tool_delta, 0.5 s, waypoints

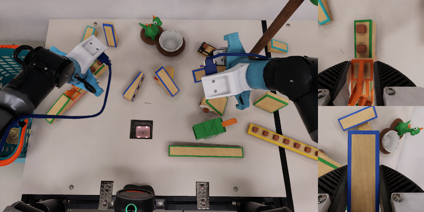R 133 514 244, -35 83 43, -27 -53 80, 31. L -217 604 275, -5 93 38, 73 29 -62, 29. Camera 690, 0 96 28, 100 0 0

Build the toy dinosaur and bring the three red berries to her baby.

R500500500500500500469 L494501502500500500471
